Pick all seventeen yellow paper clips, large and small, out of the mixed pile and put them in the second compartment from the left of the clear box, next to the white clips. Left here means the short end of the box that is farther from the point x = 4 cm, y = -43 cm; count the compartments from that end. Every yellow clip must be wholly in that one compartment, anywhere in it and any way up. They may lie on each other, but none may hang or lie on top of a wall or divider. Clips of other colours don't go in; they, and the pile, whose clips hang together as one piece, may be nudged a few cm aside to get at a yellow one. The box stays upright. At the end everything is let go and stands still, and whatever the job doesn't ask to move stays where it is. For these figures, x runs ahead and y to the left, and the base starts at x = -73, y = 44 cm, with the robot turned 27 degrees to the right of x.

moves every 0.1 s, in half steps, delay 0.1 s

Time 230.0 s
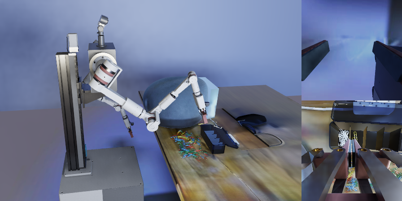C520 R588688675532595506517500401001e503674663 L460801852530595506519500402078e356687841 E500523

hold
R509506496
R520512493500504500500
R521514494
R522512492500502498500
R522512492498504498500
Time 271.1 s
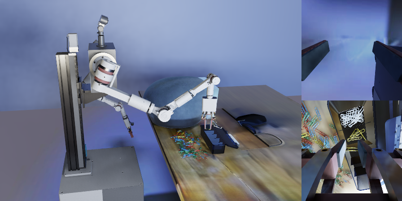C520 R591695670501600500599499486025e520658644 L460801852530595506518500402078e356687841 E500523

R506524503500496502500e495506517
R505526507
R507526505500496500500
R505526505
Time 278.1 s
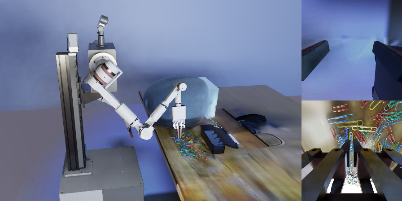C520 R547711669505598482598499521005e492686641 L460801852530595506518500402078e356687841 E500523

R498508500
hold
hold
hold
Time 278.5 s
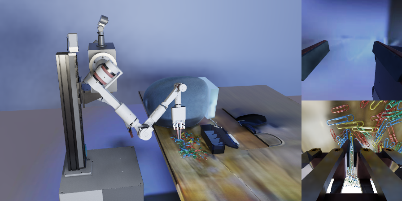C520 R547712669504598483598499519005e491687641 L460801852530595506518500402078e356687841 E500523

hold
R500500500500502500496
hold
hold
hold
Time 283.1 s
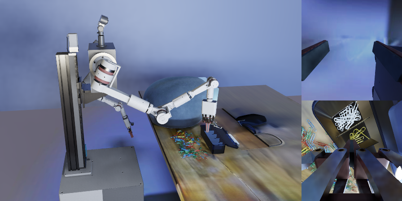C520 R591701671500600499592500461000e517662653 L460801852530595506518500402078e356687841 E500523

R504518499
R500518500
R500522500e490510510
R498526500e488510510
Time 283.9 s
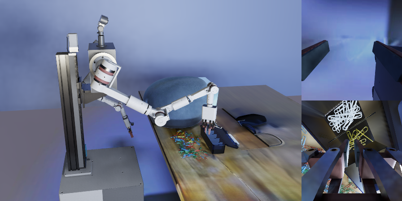C520 R591707671499600499591501459011e515664654 L460801852530595506518500402078e356687841 E500523

R493434503500506498500
R481478505500510500500
R473496505500510502500
R473494505498512502500
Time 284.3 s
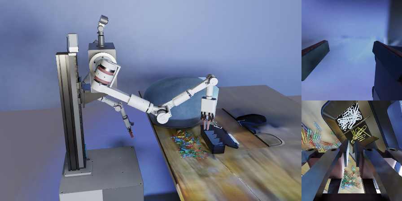C520 R588697671499600499589501455011e517661655 L460801852530595506519500402078e356687841 E500523

R473494503498512502500
R479494504500510502500
R479500504500510502500
R475504506500510502500
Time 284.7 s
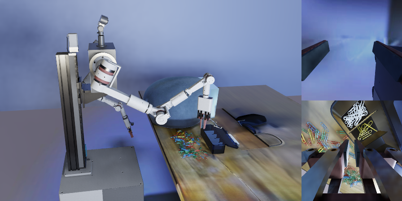C520 R583695672497600498585501448011e515663657 L460801852530595506519500402078e356687841 E500523

R473506505500512502500
R473506503498512502500
R473506505498512502500
R475506506500512502500
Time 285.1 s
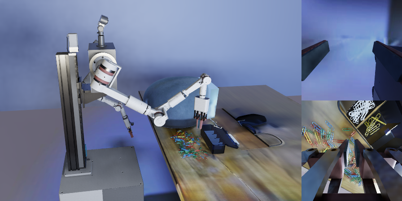C520 R577697673496600497580502440011e513666658 L460801852530595506519500402078e356687841 E500523

R477508506500510502500
R475512504500510502500
R475512504500512502500
R475512504498512502500
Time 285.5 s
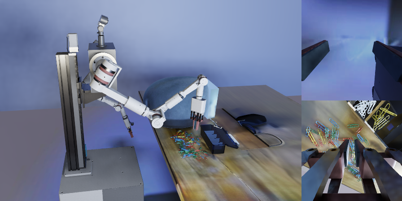C520 R572699674494600497574503433011e509669660 L460801852530595506519500402078e356687841 E500523

R475510506498512502500
R475510506500512502500
R485508503
R486508501500506502500
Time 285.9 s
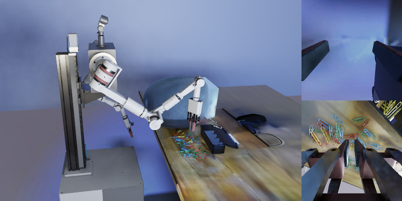C520 R567701675493600497568503427011e506672661 L460801852530595506519500402078e356687841 E500523

R479510502498512502500
R475510506498514502500
R475510506499514504500
R477512504500514502500
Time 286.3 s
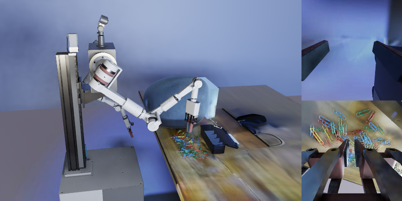C520 R563703675491600496562502422011e503675663 L460801852530595506519500402078e356687841 E500523

R485506503500508500500
R485506503500508502500
R483508503497514504500
R481508503497516504500
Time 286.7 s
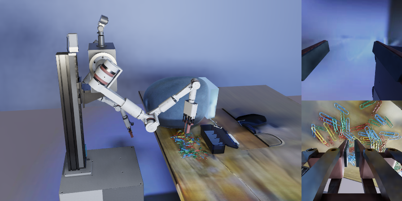C520 R558705676489599496554503416011e500677664 L460801852530595506519500402078e356687841 E500523

R483506503500514502500
R485506503500512502500
R492504501500506502500
R494502501500508502500
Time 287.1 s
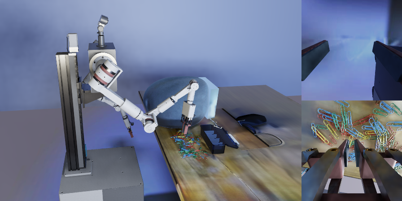C520 R555706677487599496545503411011e498678666 L460801852530595506519500402078e356687841 E500523

R489502502498514502500
R489504502498514502500
R491504502500512502500
R491504502500510502500
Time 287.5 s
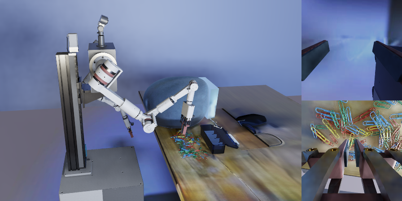C520 R553707677485599496537502407011e497678667 L460801852530595506519500402078e356687841 E500523

R494502501500508502500
R494502501500510502500
R494504501498516502500
R494504501498516502500
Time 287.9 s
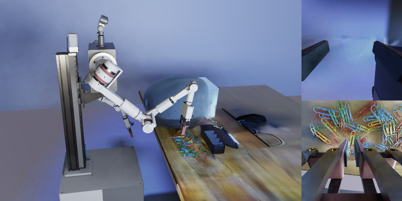C520 R552708677484599497529502404011e496679669 L460801852530595506519500402078e356687841 E500523

R494504501500516502500
R494502501500512502500
R498504502
R500506502
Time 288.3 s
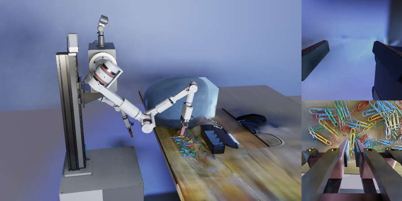C520 R550709677482598498519501402011e495679670 L460801852530595506519500402078e356687841 E500523

R498508502498502502500
R498508500
R498504500500502500500
hold
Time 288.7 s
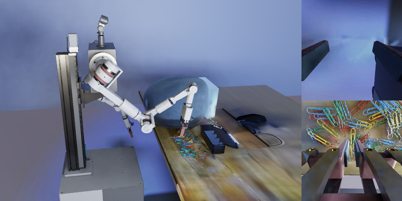C520 R550710678482598497518501402011e494679670 L460801852530595506519500402078e356687841 E500523

Re502502490
Re502502490
hold
hold
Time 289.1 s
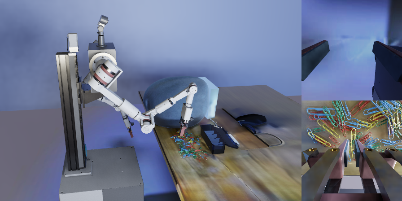C520 R550711678482598498517501401011e494680670 L460801852530595506519500402078e356687841 E500523

hold
hold
R504500499504502501500
R506500499510504500500
R507500497510504500500
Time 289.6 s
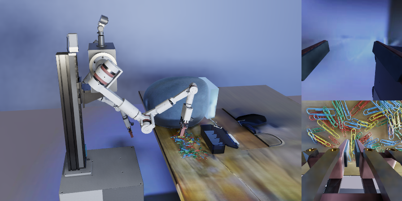C520 R550711678481598500517503401011e494679669 L460801852530595506519500402078e356687841 E500523

R507502497510502500500
R507500497510502500500
R505502497
R502506498
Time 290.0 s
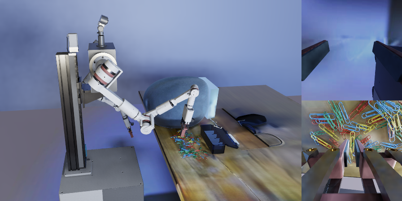C520 R552711677482598507514510402011e495679668 L460801852530595506519500402078e356687841 E500523

R500508500
R500508500
hold
hold
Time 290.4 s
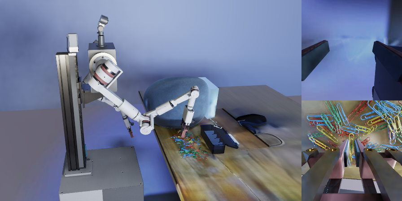C520 R552713677482598507514510402011e494680668 L460801852530595506519500402078e356687841 E500523

hold
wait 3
R500500500500500500489
R500500500500500500489
hold
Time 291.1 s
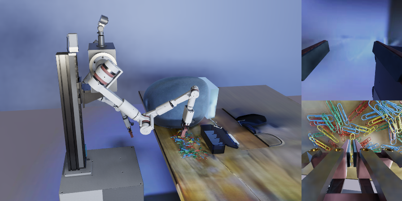C520 R552713677482598508514511402005e494680668 L460801852530595506519500402078e356687841 E500523

hold
hold
R500480500
R500458500
R502472500
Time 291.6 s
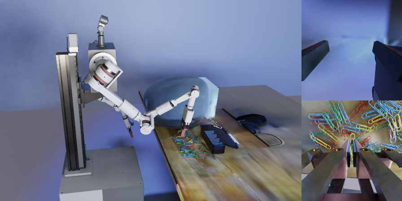C520 R552711677481598508514511402004e495679668 L460801852530595506519500402078e356687841 E500523

R502492500
hold
hold
R511494498500500498509
R521490498498502498500
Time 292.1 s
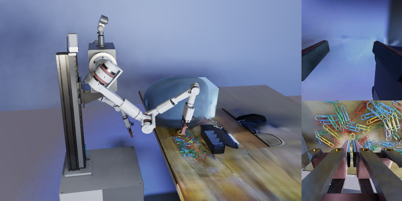C520 R552708677482598508514511402004e497678668 L460801852530595506519500402078e356687841 E500523

R525486496
R525486496498500498500
R525486496
R525486496499500496500
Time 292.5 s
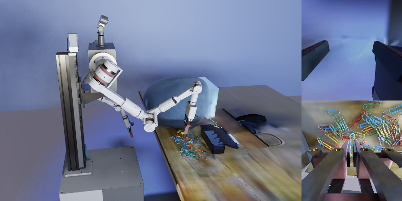C520 R557705677483598507514510401004e500675668 L460801852530595506519500402078e356687841 E500523

R527486497
R523488498498502498500
R554466494497502493500
R585446491496502491500
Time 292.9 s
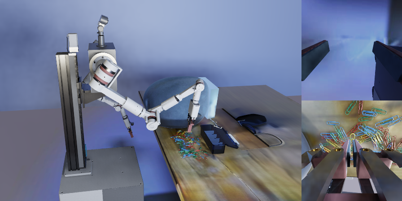C520 R562703676486599506514508401004e503673668 L460801852530595506519500402078e356687841 E500523

R594436489496504489500
R594436489496504489500
R552464493497502493500
R510488500
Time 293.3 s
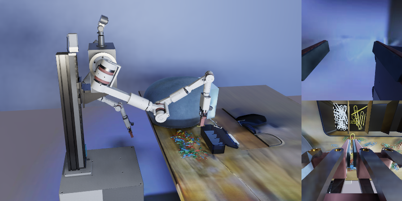C520 R582691674494600503512504401004e516659667 L460801852530595506518500402078e356687841 E500523

R500498500
hold
hold
R511504498
R521510496498500498500
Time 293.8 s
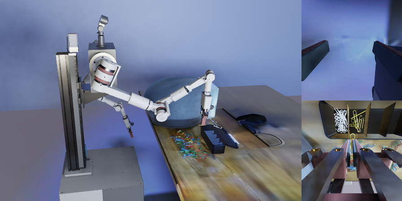C520 R583690674494600503512503401004e517658667 L460801852530595506519500402078e356687841 E500523

R523510496
R523510496498500498500
R525510496499502496500
R523510496499502496500
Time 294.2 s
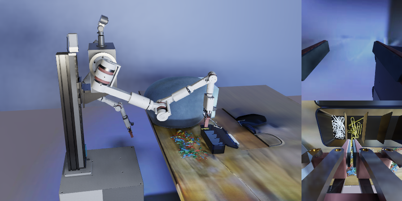C520 R588693673496600501512502401004e518657666 L460801852530595506519500402078e356687841 E500523

R523510494
R517508497498500498500
R509512498
R504522499
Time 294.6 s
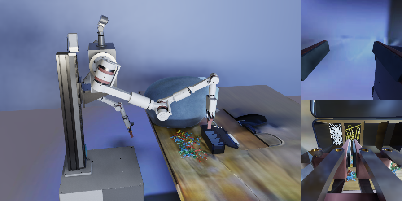C520 R592695672498600500511501401003e518656665 L460801852530595506519500402078e356687841 E500523

R502526498
R502528500
R504526501
R504526499
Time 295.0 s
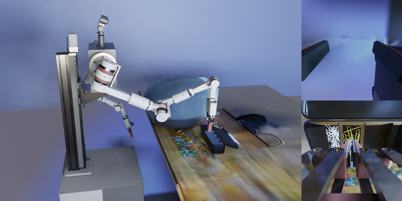C520 R594701671499600500511500401003e517658665 L460801852530595506519500402078e356687841 E500523

R502522498
R500524500
R500526500
R500524500
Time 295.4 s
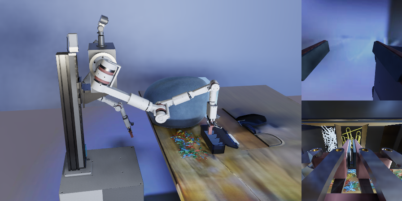C520 R594706671499600500511500401003e516660665 L460801852530595506519500402078e356687841 E500523

R500510500500502500514
R500500500500502500513
R500450500
R500402500500500500495
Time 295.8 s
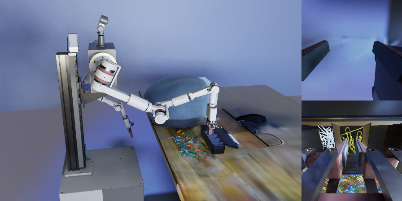C520 R594707671498600500510500401015e516660665 L460801852530595506519500402078e356687841 E500523

R495432507501494496495
R485478514503490494495
R475496514502490498500
R475496512502490498500
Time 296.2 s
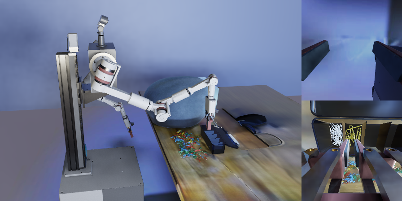C520 R592696673500600501514501401009e517658666 L460801852530595506519500402078e356687841 E500523

R477494512505488497500
R479496512505490497500
R479498512503490496500
R477500514503488496500
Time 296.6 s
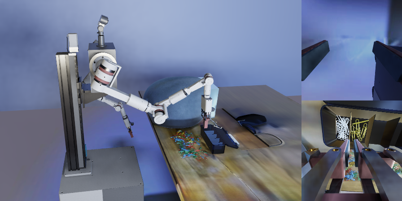C520 R587695675502600504523503403008e513663666 L460801852530595506519500402078e356687841 E500523

R475500514503490496500
R475500514505490497500
R475500514505488497500
R477498512503488496500
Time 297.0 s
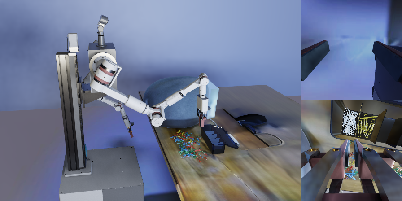C520 R582695678505600507531505405008e510667667 L460801852530595506519500402078e356687841 E500523

R486500508502494498500
R484504507502494498500
R478506508502490498500
R476510508502490498500
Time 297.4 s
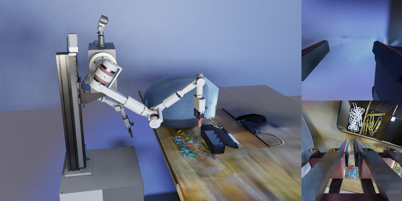C520 R578696680506599510537507408008e506670667 L460801852530595506519500402078e356687841 E500523

R476510510505488497500
R476510510505488497500
R476510508503490496500
R485504505502494498500
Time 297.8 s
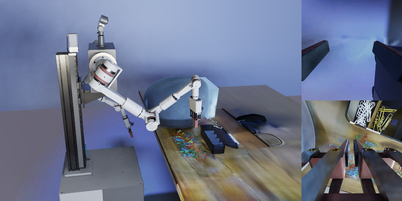C520 R573698682507599513546508411008e502674667 L460801852530595506519500402078e356687841 E500523

R485506505502494498500
R480508509503490496500
R476510510502488498500
R476510508502488498500e480518488
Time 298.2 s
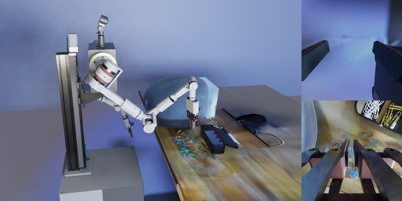C520 R569699684508598515552509415008e498678667 L460801852530595506519500402078e356687841 E500523

R476510508505490497500e478520486
R474512507505490497500
R485508503502494498500
R487506504502492498500
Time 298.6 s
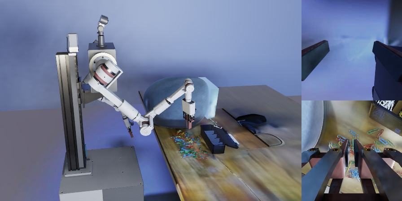C520 R564701686509598519558511419008e494681665 L460801852530595506519500402078e356687841 E500523

R480508509503488496500
R476510508503488496500
R474510507505488497500
R474510507505488497500
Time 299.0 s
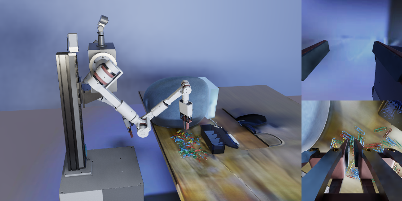C520 R560703688509597522564511424008e490684664 L460801852530595506519500402078e356687841 E500523

R482508507502490498500
R485508505502490498500
R483508505505486497500
R482508507505486497500
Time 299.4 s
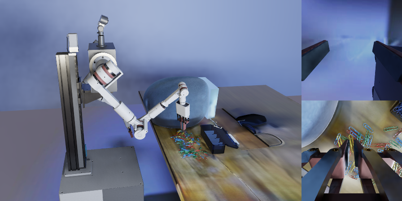C520 R555705689509596525571512431008e486687663 L460801852530595506519500402078e356687841 E500523

R485506505505488497500
R485506503503488496500
R489504502502494498500
R491502502503492496500
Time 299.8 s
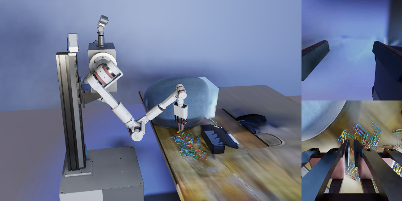C520 R552707691508595529578512439008e482689662 L460801852530595506519500402078e356687841 E500523

R491504502503488496500
R489506502505488497500
R491504502505488497500
R491502502502490498500
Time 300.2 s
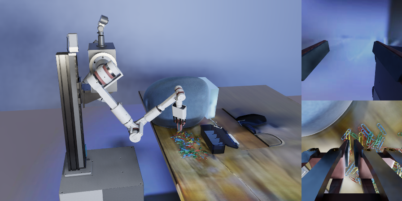C520 R550708692508594533584511447008e479690660 L460801852530595506519500402078e356687841 E500523

R493502503502492498500
R495504503503492496500
R497506504503494496500
R497506504502494498500
